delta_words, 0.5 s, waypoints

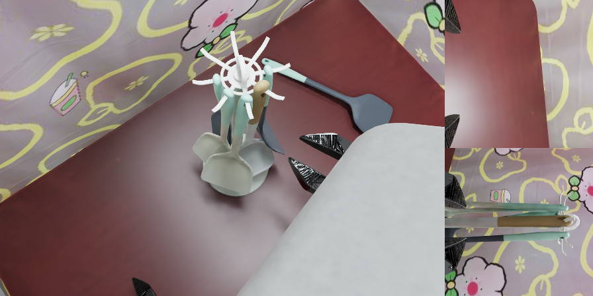R 119 616 185, -87 -3 50, 49 1 87, 35. L -204 793 -18, -38 60 70, 89 2 46, 92. Camera 874, 0 96 29, 100 0 0

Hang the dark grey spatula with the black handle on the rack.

R right 43 down 81 away 110 tipnear 15 cw 4 tipright 30 open 1
